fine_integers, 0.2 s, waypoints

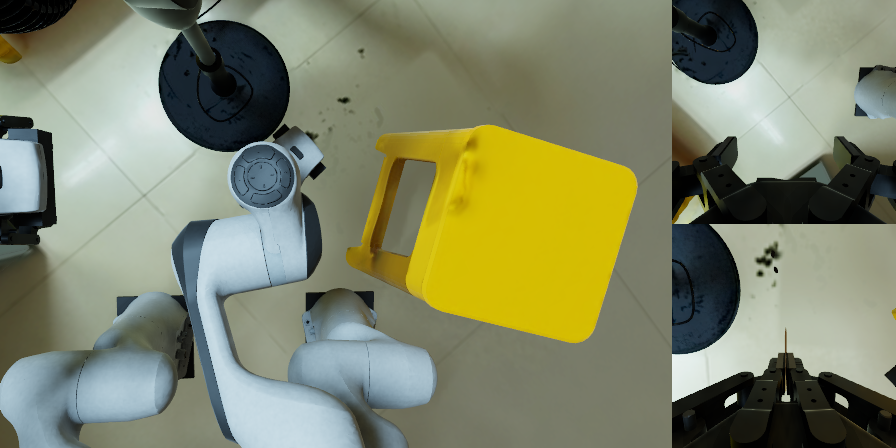R 324 -61 236, -2 1 -100, -72 -69 1, 2. L 322 217 451, -2 0 -100, -100 -1 2, 85. Camera 318 -89 1033, -8 -12 -99, 1 -99 12
32425,-6093,23636,-28910,12288,289,176,32180,21689,45099,22286,-21986,-183,8493

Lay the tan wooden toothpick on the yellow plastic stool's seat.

30523,-10516,31803,-28898,12455,28,0,32108,21693,45084,22293,-21977,-196,8492
